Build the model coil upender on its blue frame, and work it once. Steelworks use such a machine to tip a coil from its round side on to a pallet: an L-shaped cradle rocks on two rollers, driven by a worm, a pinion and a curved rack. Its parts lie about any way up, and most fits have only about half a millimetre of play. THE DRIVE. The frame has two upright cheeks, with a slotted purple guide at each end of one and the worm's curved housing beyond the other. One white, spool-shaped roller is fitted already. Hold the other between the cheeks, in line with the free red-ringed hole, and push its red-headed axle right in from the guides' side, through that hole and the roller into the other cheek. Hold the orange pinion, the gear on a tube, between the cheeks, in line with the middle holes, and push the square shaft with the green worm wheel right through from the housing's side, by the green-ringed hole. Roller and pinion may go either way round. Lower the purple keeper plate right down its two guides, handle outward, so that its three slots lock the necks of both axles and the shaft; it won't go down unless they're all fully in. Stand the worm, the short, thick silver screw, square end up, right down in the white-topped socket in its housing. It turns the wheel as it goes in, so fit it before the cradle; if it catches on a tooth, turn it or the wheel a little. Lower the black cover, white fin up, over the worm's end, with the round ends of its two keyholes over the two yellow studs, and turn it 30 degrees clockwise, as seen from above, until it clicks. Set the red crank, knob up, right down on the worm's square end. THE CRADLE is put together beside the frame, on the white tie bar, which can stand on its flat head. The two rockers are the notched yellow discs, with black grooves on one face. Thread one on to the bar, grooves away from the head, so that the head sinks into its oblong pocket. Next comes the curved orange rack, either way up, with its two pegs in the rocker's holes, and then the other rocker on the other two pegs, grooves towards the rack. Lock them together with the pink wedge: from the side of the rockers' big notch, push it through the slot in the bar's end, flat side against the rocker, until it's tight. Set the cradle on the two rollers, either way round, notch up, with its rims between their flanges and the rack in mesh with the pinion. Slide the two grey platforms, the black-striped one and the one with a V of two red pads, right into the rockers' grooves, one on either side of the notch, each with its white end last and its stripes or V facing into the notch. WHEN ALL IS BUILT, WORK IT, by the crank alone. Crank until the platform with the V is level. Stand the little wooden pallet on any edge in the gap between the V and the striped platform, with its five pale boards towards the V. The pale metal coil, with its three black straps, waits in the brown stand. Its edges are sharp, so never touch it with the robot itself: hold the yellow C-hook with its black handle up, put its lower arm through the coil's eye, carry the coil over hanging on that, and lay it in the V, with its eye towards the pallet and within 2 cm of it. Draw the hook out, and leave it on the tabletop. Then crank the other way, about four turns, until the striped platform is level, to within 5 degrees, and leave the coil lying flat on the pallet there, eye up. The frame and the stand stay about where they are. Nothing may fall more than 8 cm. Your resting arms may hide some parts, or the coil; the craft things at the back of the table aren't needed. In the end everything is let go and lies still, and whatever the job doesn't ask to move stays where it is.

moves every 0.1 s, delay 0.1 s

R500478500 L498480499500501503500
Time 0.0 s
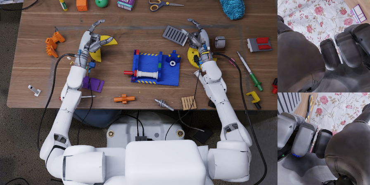C573 R561787427410495544464452420096e601761285 L467772411593506536463519591095e423758273

R500455500 L496460497500502506500
R502447499502499499500 L491463495501502509500
R502455498501499498500 L490483493500503511500
R502463497500499497500 L490497493499503512500
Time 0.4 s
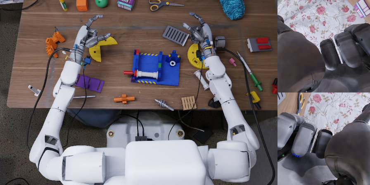C573 R561772427410495544464452420096e608758283 L465761410593515534464517592095e414752270

R504472493501496491500 L488496493499504515500
R508482490501493485500 L486494491499505518500
R511491488500492482500 L484493491499505519500
R510493488501492482500 L484493491499505519500
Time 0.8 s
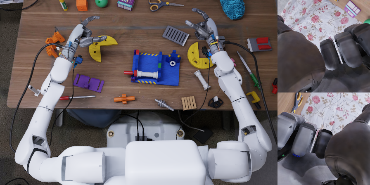C573 R562763424408506539463457418096e616754281 L461760407590533528466512593095e406745269

R509494488501492482500 L485494491499505519500
R509495489500492482500 L485494491499505519500
R510493489500492482500 L485494491499505519500
R510492489501493482500 L485494491499505519500
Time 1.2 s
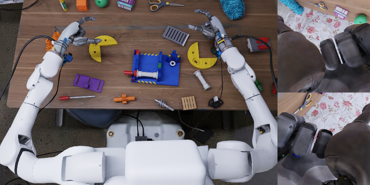C573 R566761419409532526463469412096e627743281 L454758403577560520471506596095e397730268

R510492489501493482500 L485494491498505518500
R508493489500492483500 L485494491498505518500
R509492489500492483500 L485494491499505519500e496488498
R509492490501492482500 L486494491499505519500e498495497
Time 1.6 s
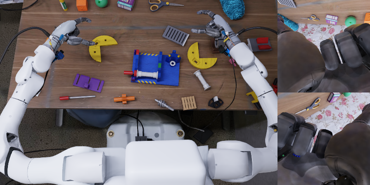C573 R569759414417554517467478408096e634732281 L447757399559580512477502597095e393718268

R509493490501492482500 L487491492499504517500
R509493489501492482500 L486490492500505518500
R509495488500492482500 L486492491499505519500e498489501
R508494488500492483500e504488499 L486494491499505518500e500496502
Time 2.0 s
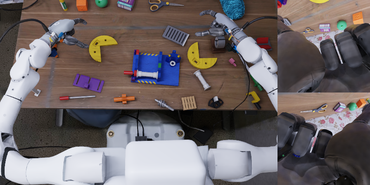C573 R573757410432573509474488404096e638722281 L441755395536593506484499599095e391712268

R508494489500492483500e502494499 L489490493500505516500
R507492490501493484500 L487491493499505518500
R508491490501493483500 L487492491499505519500e499491504
R508491489501492482500 L487493491499505519500e500498504
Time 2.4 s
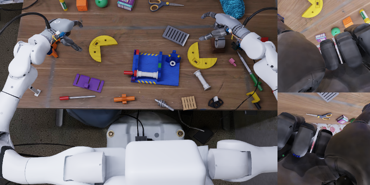C573 R576755405452588503482494402096e640717281 L435753391511599502491499600095e391707268

R508493488501492482500e500497501 L496493496500504509500
R507494488500492483500e499503502 L500495500
R501494494500495492500 Le503519503
R502493496501496492500 Le504525504
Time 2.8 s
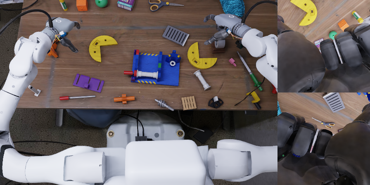C573 R580753400474597500492498400096e641714282 L432751389498600501495499600095e391707269

R504495493501495490500e499504502 L504499501
R503496492500495490500e497509502 L502498501
R500496496500497495500 Le505519503
R501495497501497495500 Le506524504
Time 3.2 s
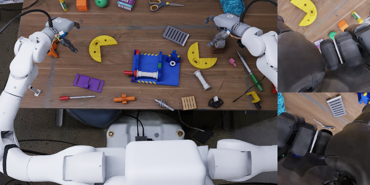C573 R582752398486599499498499400096e640715282 L432751389498600500495499600095e392713270

R503496496501496493500e497510503 L504497501
R504496495500496491500e496513504 L501496501
R500495495500496493500 L500498500
R500494498501497496500 Le505513503
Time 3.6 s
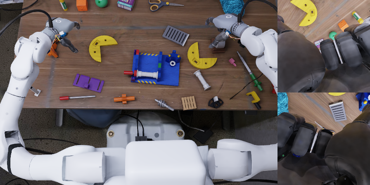C573 R583752396497600499503499400096e639717283 L433751389499600501495499600095e393719271

R500498499e498507501 Le505513503
Re497509501 L503498501
L500497501
hold
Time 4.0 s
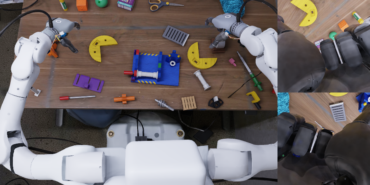C573 R583751396499600500505500400096e639719283 L433751389499600501495499600095e394722272

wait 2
R501513493501508501490
R502526486502516503490
R499536477501518505488
R498538476501518505491e492532470
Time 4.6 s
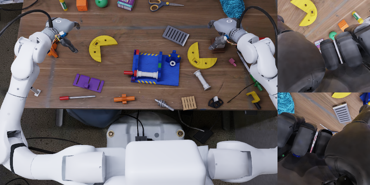C573 R584754395498600503493503400086e639721279 L433751389499600501495499600095e394722272

R497537477501518505488e490532474
R494537476501517506492
R494524484500509504500
R493526483499510504491
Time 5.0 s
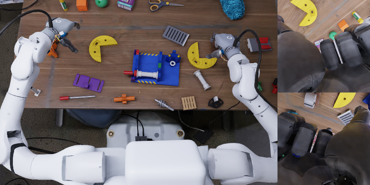C573 R586767387493599509465506406068e636732269 L433751389499600501495499600095e394722272

R499528484502516504491
R494538477500517506488
R493540476500517506491
R493538478501517506490
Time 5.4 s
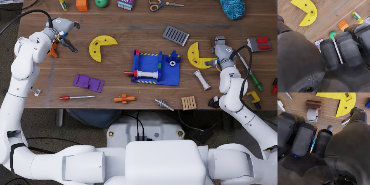C573 R587777381490599512447505416053e632739265 L433751389499600501495499600095e394722272

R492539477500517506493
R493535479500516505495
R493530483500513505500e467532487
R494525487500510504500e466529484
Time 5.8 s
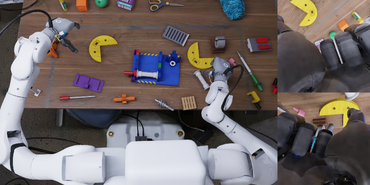C573 R587791374487597520425503434041e623751261 L433751389499600501495499600095e394722272

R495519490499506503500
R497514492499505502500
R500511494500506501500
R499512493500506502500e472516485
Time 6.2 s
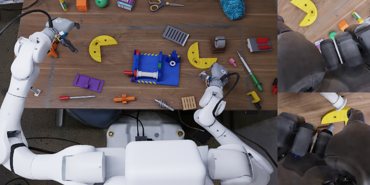C573 R587797370486597521419501442040e614758257 L433751389499600501495499600095e394722272

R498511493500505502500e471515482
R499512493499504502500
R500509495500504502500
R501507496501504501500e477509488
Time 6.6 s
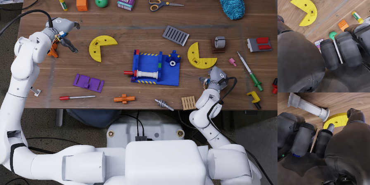C573 R586801368485596522415499447040e605763252 L433751389499600501495499600095e394722272

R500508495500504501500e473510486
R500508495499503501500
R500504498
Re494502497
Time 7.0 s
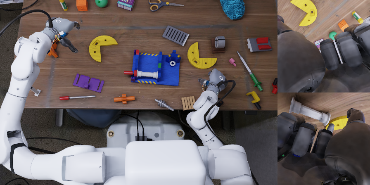C573 R586803367486596523413499451040e598766248 L433751389499600501495499600095e394722272

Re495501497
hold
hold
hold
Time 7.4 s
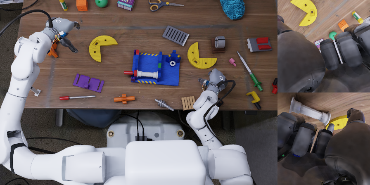C573 R586803367486596524413499451040e597766246 L433751389499600501495499600095e394722272

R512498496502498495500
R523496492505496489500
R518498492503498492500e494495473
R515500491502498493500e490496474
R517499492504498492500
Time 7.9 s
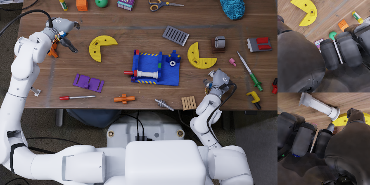C573 R592801366495596529415511448040e598764239 L433751389499600501495499600095e394722272

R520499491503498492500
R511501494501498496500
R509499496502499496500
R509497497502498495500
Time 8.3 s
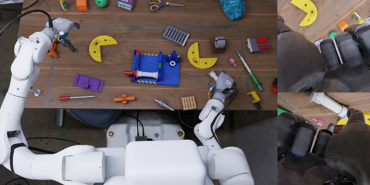C573 R598801364502594533418520446040e598761232 L433751389499600501495499600095e394722272

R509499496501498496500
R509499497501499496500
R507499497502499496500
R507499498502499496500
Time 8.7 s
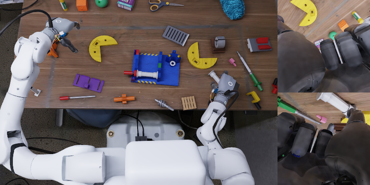C573 R601800363506594535420525446040e600759230 L433751389499600501495499600095e394722272

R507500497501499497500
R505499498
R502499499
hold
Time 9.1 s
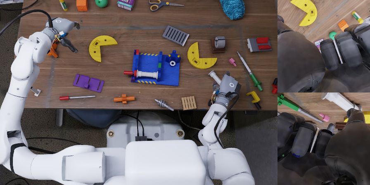C573 R603800362510593537422530445040e601758228 L433751389499600501495499600095e394722272

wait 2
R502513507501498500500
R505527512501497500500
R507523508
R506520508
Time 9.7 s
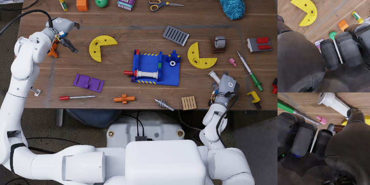C573 R603805364508592538423530443040e601758228 L433751389499600501495499600095e394722272

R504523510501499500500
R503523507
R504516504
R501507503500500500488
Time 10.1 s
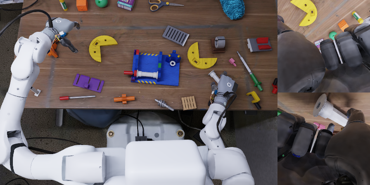C573 R605815367508592538424531443040e599760231 L433751389499600501495499600095e394722272

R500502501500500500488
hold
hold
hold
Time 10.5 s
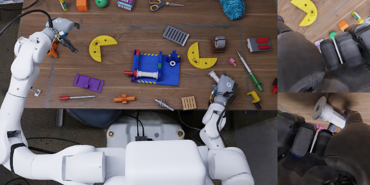C573 R605816368508592538424531443027e599761232 L433751389499600501495499600095e394722272

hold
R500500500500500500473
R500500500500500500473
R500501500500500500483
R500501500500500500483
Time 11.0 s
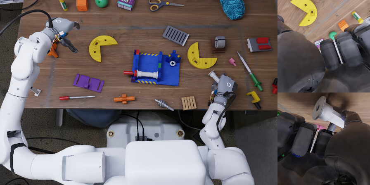C573 R605816368508592538424531443020e599761232 L433751389499600501495499600095e394722272

R500501500500500501483
R500494500
R500488500
R501480500
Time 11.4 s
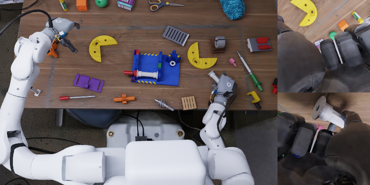C573 R605815368507592538424530442020e599761231 L433751389499600501495499600095e394722272

R502477500
R502475500
R502474500
R501484501
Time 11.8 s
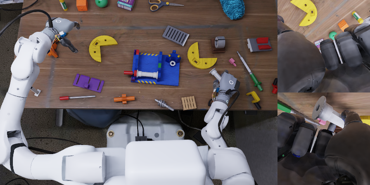C573 R605806367507592538424530442020e601759231 L433751389499600501495499600095e394722272

R501493501
hold
hold
hold
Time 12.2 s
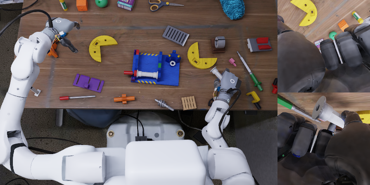C573 R605803368507592538424530442019e602759231 L433751389499600501495499600095e394722271

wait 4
L495510491500499499489
L489521481500499497489
L487526477499499497500
L485527477499499497490
L485526477499499497489
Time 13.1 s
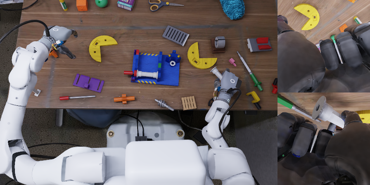C573 R605803368507592538424530443019e602759231 L429758383502600501495499600081e395727263

L485526477499499497500
L485525477499499496490
L484526476499498496490
L484526478500498497500
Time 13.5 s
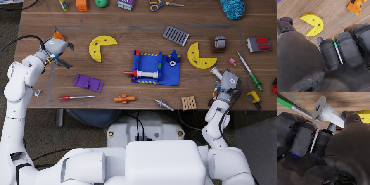C573 R605803368507592538424530443019e602759231 L425766375506600501495499600067e398733254

L485526477500499497489
L484527476499499497489
L484525477499498497500
L484525477499498497490
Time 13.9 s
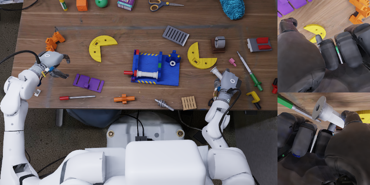C573 R605803368507592538424530443019e602759231 L419777365510599502493499600051e402738243

L484526477499499497489
L484526477499499497500
L485525477499499497500
L485525477499499496500
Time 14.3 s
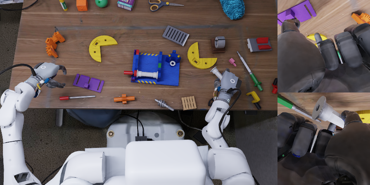C573 R605803368507592538424530443019e602759231 L414787356514599501493500600041e405740236

L485524479499498497500
L489516486
L493512489500499498500
L493511489
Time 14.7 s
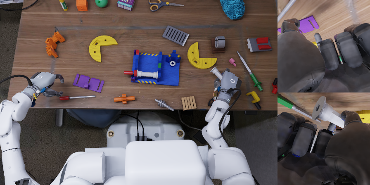C573 R605803368507592538424530443019e602759231 L410794349517598501491501600041e407740231

L492513488
L494510491499499499500
L495508493
L495507494
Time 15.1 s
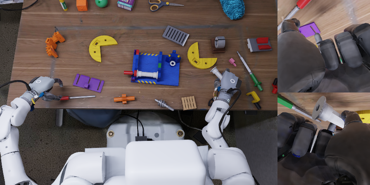C573 R605803368507592538424530443019e602759231 L408798345519598501491500600041e408741230

L496506494500500499500
L496506494
L496506494
L496505495
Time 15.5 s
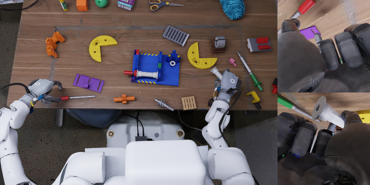C573 R605803368507592538424530443019e602759231 L407800343520598501491500600041e408741229

L498503497
L499502499
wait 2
L503515499502500499500
L507529500503500498500
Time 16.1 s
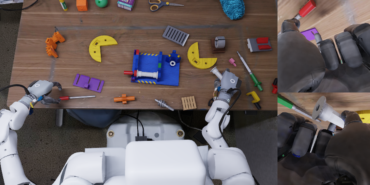C573 R605803368507592538424530443019e602759231 L406802343520598502491499600041e409741229

L508526498
L508523500501500498500
L507525502502500499500
L507524500
